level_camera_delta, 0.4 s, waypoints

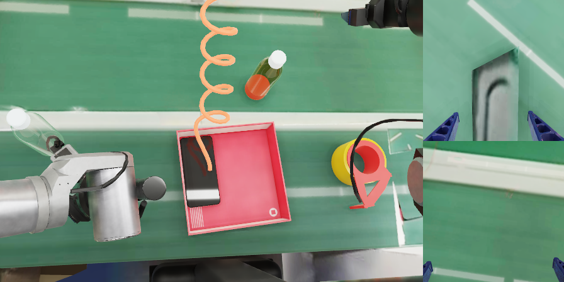R 403 586 415, -11 81 57, 98 -1 20, 103. L -138 803 63, -29 95 10, 71 14 69, 63. Camera 833, 14 96 23, 99 -14 0

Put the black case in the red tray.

L500511501500500500499
